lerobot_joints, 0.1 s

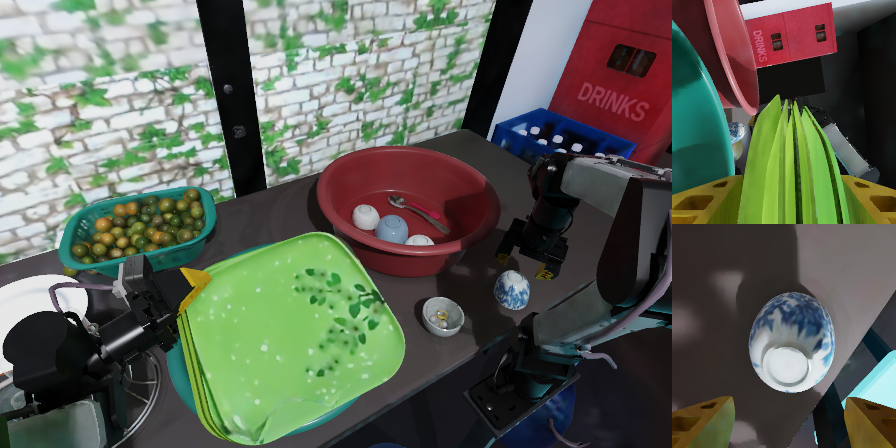R joints -41 72 49 -62 2 22, 155 -449 99, 5 -8 -100, -89 -46 0, 56. L joints -5 85 26 71 73 -92, 283 128 238, 21 -98 6, -17 2 99, 47. Camera -87 117 651, 65 -36 -67, -48 -88 0
{"right_j1.pos": -40.9, "right_j2.pos": 71.8, "right_j3.pos": 49.0, "right_j4.pos": -62.5, "right_j5.pos": 2.1, "right_j6.pos": 22.1, "right_grip.pos": 59, "left_j1.pos": -4.5, "left_j2.pos": 85.3, "left_j3.pos": 26.4, "left_j4.pos": 70.8, "left_j5.pos": 72.9, "left_j6.pos": -92.4, "left_grip.pos": 49}

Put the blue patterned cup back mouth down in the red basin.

{"right_j1.pos": -41.0, "right_j2.pos": 72.1, "right_j3.pos": 48.1, "right_j4.pos": -61.3, "right_j5.pos": 1.9, "right_j6.pos": 22.0, "right_grip.pos": 60, "left_j1.pos": -4.5, "left_j2.pos": 85.3, "left_j3.pos": 26.4, "left_j4.pos": 70.8, "left_j5.pos": 72.9, "left_j6.pos": -92.4, "left_grip.pos": 2}
